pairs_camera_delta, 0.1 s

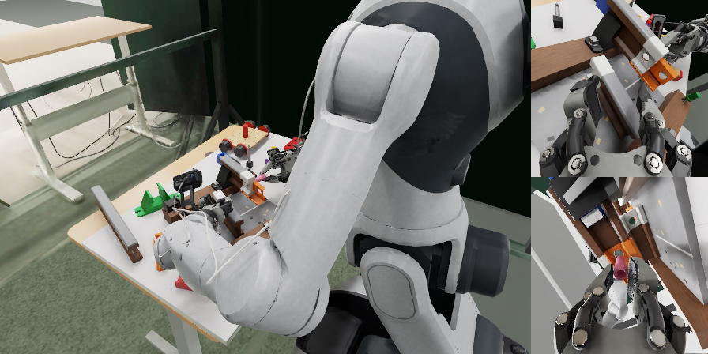R -6 -2 1020, -87 40 -27, 34 91 24, 18. L -118 66 907, 17 -31 94, 91 -31 -27, 45. Camera 698, 0 -80 -60

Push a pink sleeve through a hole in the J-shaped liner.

R: position x=-5 y=+1 z=-1 rotation rx=-2.0 ry=+0.2 rz=+1.4 grip=-18 | L: position x=+0 y=+0 z=+0 grip=+1
